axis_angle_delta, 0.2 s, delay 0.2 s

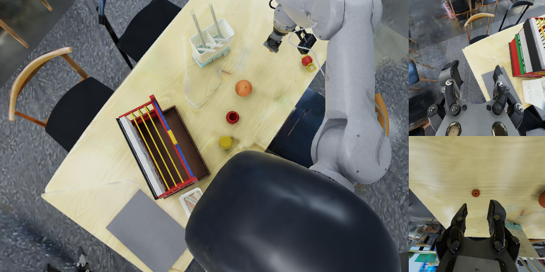R 308 -591 60, -1 0 -100, -4 100 0, 47. L 378 355 300, 80 -34 -50, -40 -92 0, 72. Camera 196 -3 1179, 10 -13 -99, -80 -60 0

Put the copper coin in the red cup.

right position: 0.2 -0.7 -0.2; rotation: 0.43 -0.80 -0.42 0.1; gripper: 4.6
left position: 0.0 0.0 0.0; rotation: -0.89 -0.36 -0.28 0.1; gripper: 7.2
